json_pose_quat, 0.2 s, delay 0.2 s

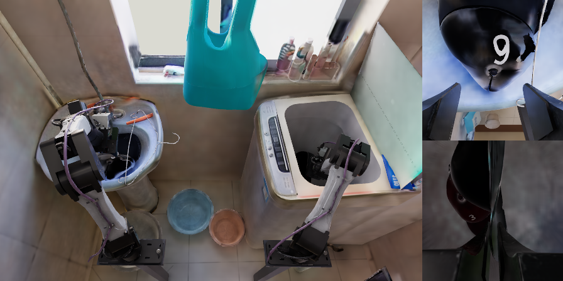R 411 -482 571, 59 -13 -80, -31 -95 -7, 8. L 351 433 830, 33 1 -94, 1 -100 0, 82. Camera -160 24 1664, 57 -1 -82, 1 -100 1
{"right": {"position": [0.411, -0.482, 0.571], "rotation": [0.017, 0.934, -0.158, 0.319], "gripper": 0.008}, "left": {"position": [0.351, 0.433, 0.830], "rotation": [0.002, -0.986, -0.005, -0.166], "gripper": 0.082}}

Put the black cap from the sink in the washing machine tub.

{"right": {"position": [0.419, -0.506, 0.503], "rotation": [0.073, 0.918, -0.208, 0.329], "gripper": 0.000}, "left": {"gripper": 0.081}}
